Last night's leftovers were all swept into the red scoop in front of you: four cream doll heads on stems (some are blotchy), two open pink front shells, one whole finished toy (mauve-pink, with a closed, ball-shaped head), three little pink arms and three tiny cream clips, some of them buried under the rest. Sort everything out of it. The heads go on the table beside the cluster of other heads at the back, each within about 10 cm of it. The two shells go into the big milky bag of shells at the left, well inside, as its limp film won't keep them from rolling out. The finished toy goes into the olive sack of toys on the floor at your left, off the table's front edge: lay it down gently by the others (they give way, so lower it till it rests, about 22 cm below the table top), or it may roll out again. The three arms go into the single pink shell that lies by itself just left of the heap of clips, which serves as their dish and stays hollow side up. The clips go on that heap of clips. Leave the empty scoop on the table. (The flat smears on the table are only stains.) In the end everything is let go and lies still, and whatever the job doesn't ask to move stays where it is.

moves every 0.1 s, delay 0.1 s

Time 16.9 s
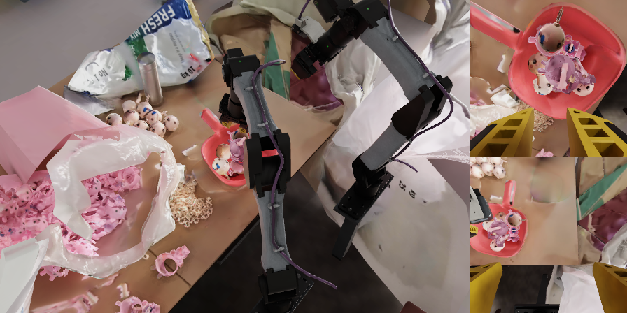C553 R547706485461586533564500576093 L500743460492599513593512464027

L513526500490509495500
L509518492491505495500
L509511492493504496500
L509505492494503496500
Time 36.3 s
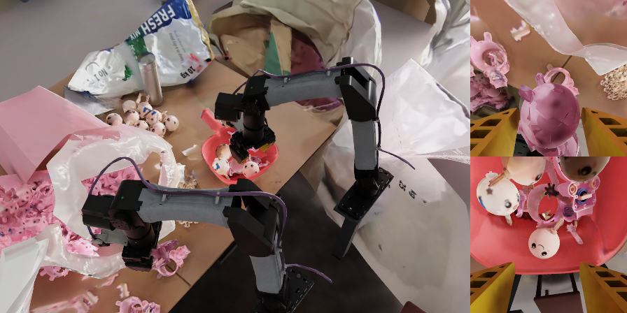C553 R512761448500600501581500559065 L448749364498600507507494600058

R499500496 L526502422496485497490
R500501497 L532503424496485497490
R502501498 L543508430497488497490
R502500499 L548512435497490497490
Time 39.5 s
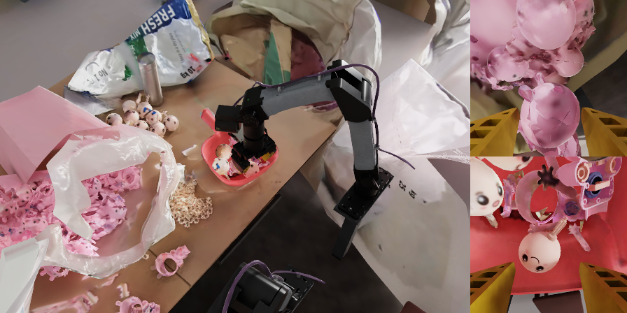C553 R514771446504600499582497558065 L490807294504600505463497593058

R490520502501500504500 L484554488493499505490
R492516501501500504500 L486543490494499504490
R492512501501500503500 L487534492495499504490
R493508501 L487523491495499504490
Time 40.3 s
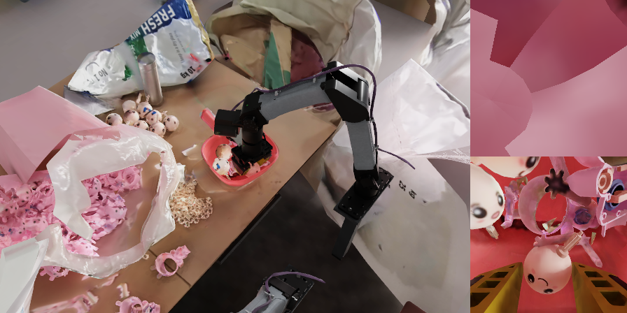C553 R512775447501600499582499558046 L489832292502600501463500593058

R498482500500500501460 L490505494
R498463500500500501460 L490502496
R498445500501500501460 L490502495
R501442500 L490502495
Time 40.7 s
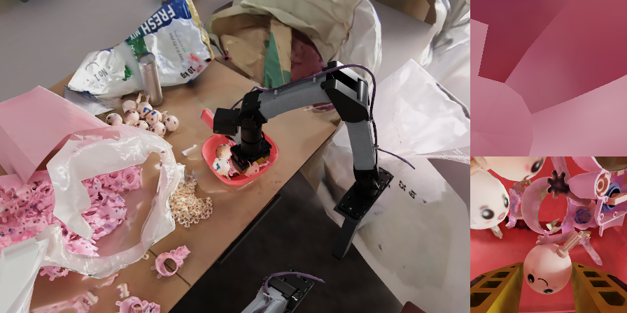C553 R510772447501600499582500558046 L489833292501600501463500593058

R507447499 L490502495
R513462498 L492502496
R513472498 L492502496
R511479498 L492502496498500502490
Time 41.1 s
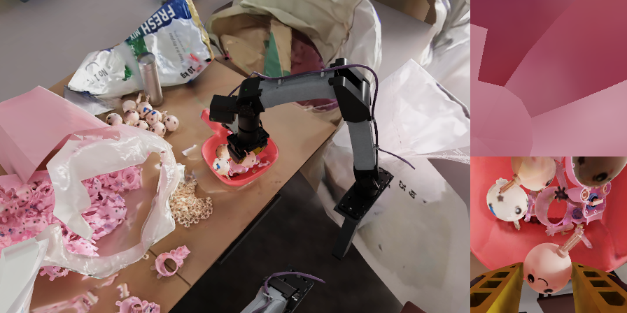C553 R509762447500600500582500558046 L489833292503600501462500593058

R507480499 L492502496498500502490
R505480499 L492502496498500503490
R504480499 L493502496498500503490
R503482500 L493502496499500503490
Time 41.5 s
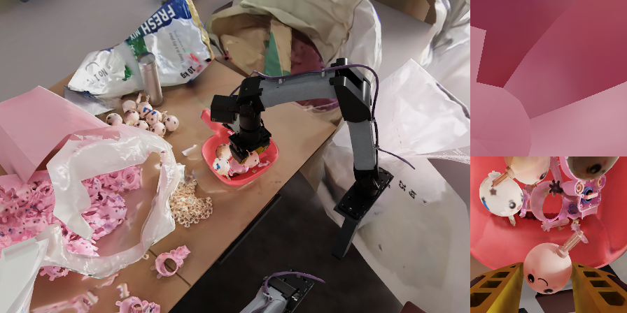C553 R511761447502600499582499558046 L489833292503600501462501593058

R502487500 L493502496499500503490
R501495500 L493502496499500503490
L493502496499500503490
R500503500 L493502496499500503490
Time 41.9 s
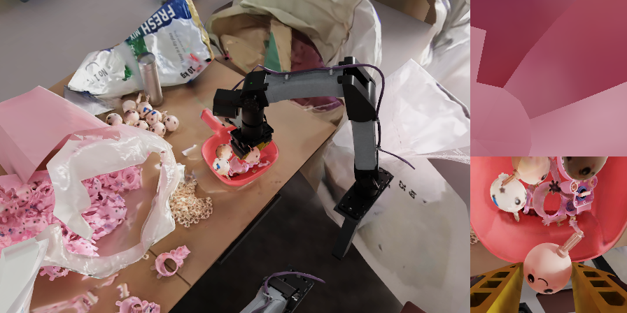C553 R511756447500600500582500558046 L489833292503600501462501593058

R499503501 L493502496499500503490
R499502501 L493502496498500503490
R499502501 L493502496498500503490
R499502501 L493502496499500503490
R499502501 L493502496499500503490
R499502501 L493502496499500503490
R499502501 L493502496498500503490
R499502500 L493502496498500503490
R488498514500503504490 L493502496498500503518
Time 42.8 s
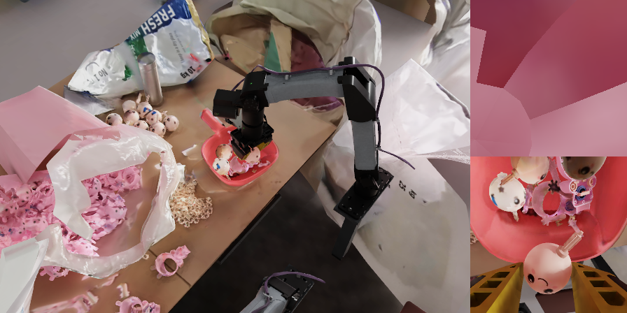C553 R511756447500600500581500558046 L489833292503600501462501593058

R477494527501506509490 L493502496498500503518
R460489547503509515490 L493502496499500503516
R449488562504511520490 L496499500
R441490570505512523490 L498483503
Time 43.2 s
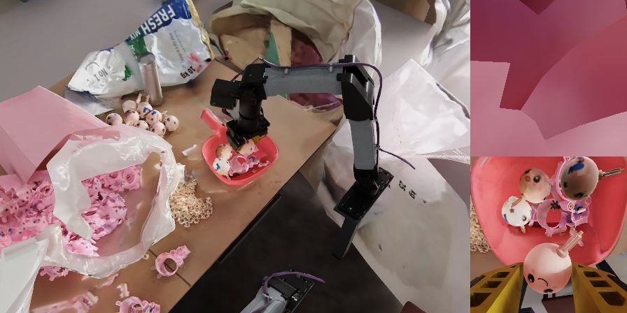C553 R505753454493600502585505553045 L487834290501600497462503593075

R437492571505511525490 L500468505
R434495570504510526490 L500448505
R432497570503509528490 L500433504
R431501571503509528490 L502422507
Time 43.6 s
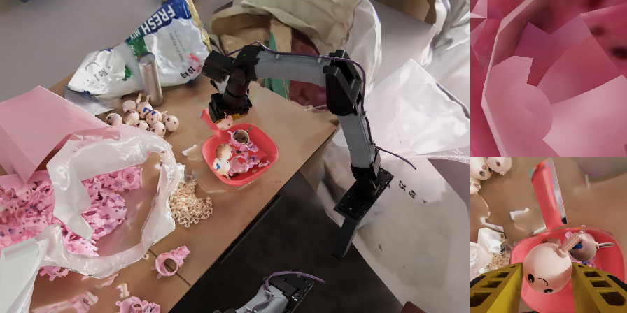C553 R489751476474596510589520540045 L486826288499600496462504593075

R431503572503509529490 L507418514505500498500
R430508571503508529490 L511416519507500497500
R431513571502508528490 L512415521508500496500
R436519565502507527490 L510413520507500496500
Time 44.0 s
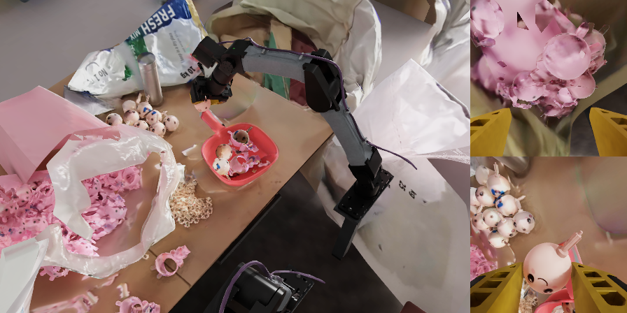C553 R472755497456588517587538531045 L484801286497600492462506592075

R442523560502506525490 L509412520507500496500
R458531542502503519490 L502417534508503497500
R468534529502501516490 L496423547509506497500
R479530517502499512490 L486442567510513498500
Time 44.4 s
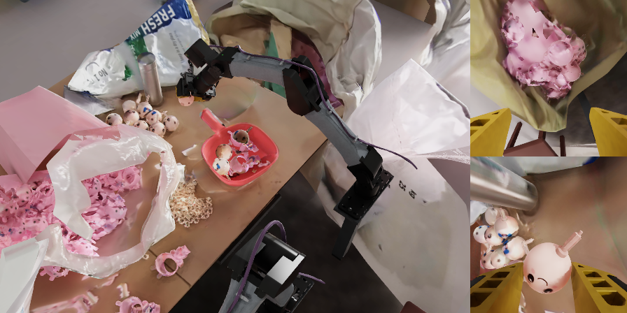C553 R459767511445581521583550525045 L481775287496600491464507593075

R484527513502499510490 L478457577510517499500
R488526511501499508490 L474470582509518500500
R491527510501499507490 L471474579507517501500
R493522508501499506490 L474473578505515504500
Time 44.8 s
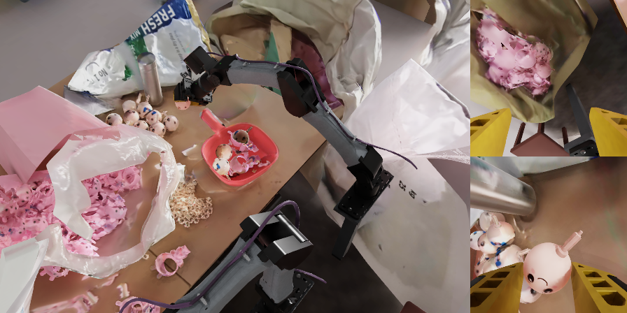C553 R456773513442578522581553525045 L470763309495600499486501599075

R494517508500499506490 L479472577504514505500
R493511508500499506490 L486472578504514506500
R494510508500499506490 L489472578504514506500
R495510507500499505490 L494473578504514506500
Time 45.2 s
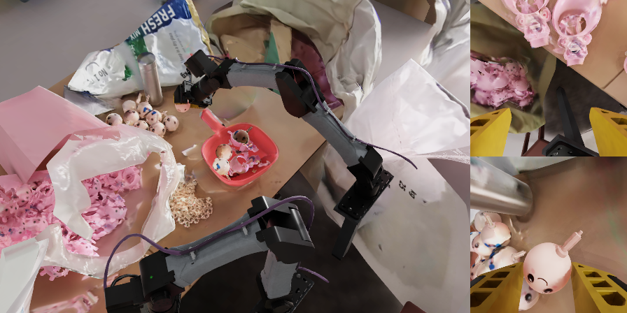C553 R455775513441577523580554525045 L459758335491600503509498600075

R495511507500499505490 L497473578503514506500
R496510507500499504490 L506473576503514507500
R497506506500499503490 L512473575502513507500
R497500504501499503490 L518473573502513508500
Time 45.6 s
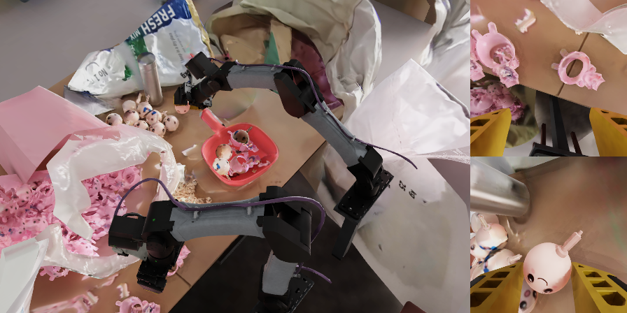C553 R455778514439576522579556525045 L457754363487599508532497595075

R497496502 L518473571501513509500
R498498499 L516475560500510508500
R499498499 L511476551500508509500
R499498499 L505481532499504507500
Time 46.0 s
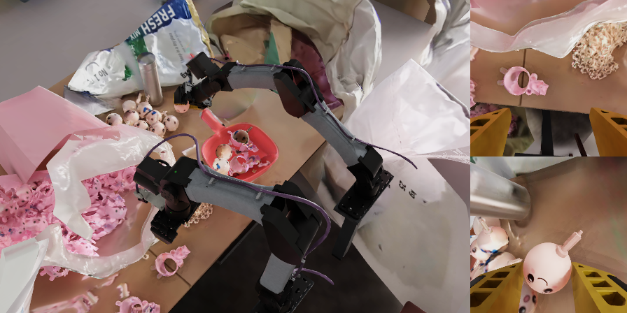C553 R454778515437575522578558525045 L464748390483598514551496586075

R499498499 L503489519498501505500
R499498499 L500494504497499503500
R499498499 L498494498497498503500
R500498499 L496493495498498503500
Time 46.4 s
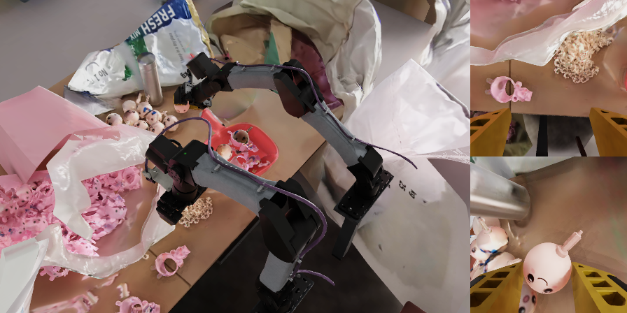C553 R454778515437575522578558525045 L466746398481597515555498583075

R500498499 L497493495498498503500
R500497499 L498494495498499502500
R500498500 L498494495498499502500
R500498500 L499494495
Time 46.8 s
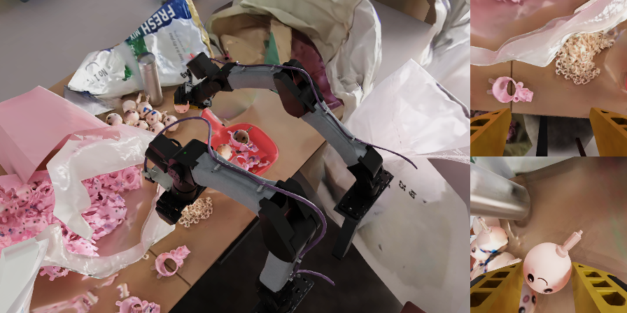C553 R454778515437575522578558525045 L465745398480597515554499584075

R500498500 L500496495
R500498500 L501498496
R500498500 L501498498
R500498501 L500498499
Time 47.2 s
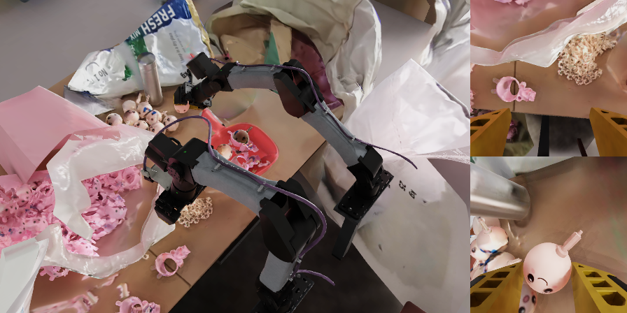C553 R454778515437575522578558525045 L464745397479597513554500584075

R500498500 L500498499
R500498500
R500498500
R500498501
R500498501
R500498500
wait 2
R500498500500500500514
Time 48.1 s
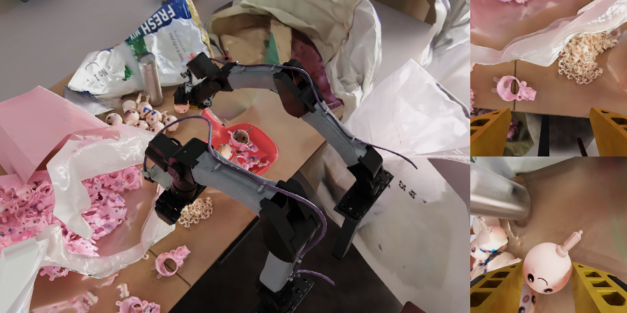C553 R454778515437575522578558526045 L465745397479597513554500584075

R500498500500500500512
R500498500500500500511
hold
hold
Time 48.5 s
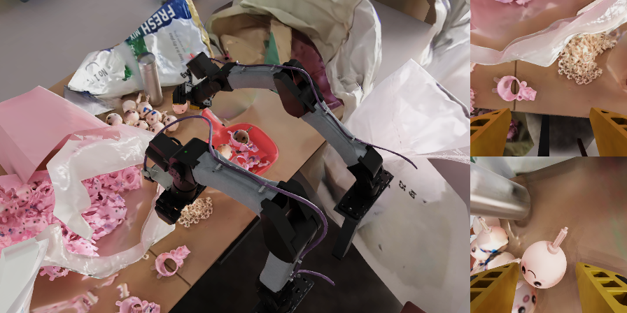C553 R454778515437575522578558526057 L465744397479597513554500584075

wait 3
R508487497
R515475495
R527462491501499499500
R534449489
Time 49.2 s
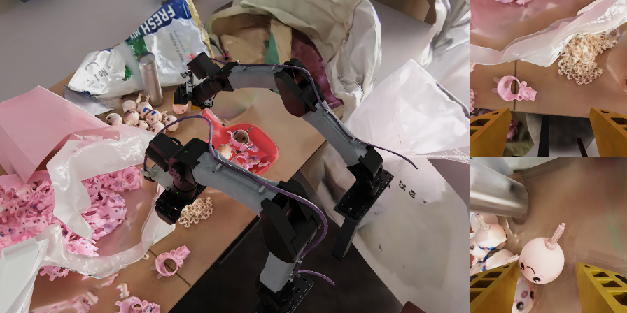C553 R456777514438576521578556526057 L465744397479597513554500584075

R549446488506491497500 L509503513499501499500
R562453488509484493500 L518506526498501498500
R572465486511478489500 L530510544497502496493
R576473483512474486500 L536515555496501495493
